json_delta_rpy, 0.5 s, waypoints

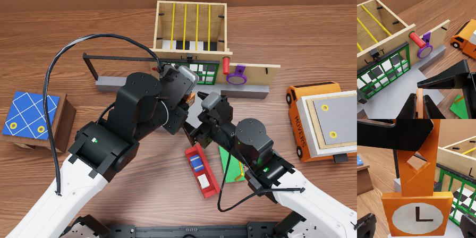R 297 -1 216, 69 70 -19, 71 -70 0, 79. L 299 12 293, 61 -59 -54, -69 -72 1, 4. Camera 32 31 893, 33 0 -94, -2 -100 0

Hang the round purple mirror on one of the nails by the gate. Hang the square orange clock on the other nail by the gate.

{"right": {"position": {"x": 0.2, "y": 1.2, "z": 0.9}, "rotation": {"roll": 0.3, "pitch": -0.3, "yaw": 0.3}, "grip": 0.42}, "left": {"position": {"x": 0.4, "y": 0.0, "z": 0.3}, "rotation": {"roll": 0.0, "pitch": -0.2, "yaw": 0.0}, "grip": 0.00}}
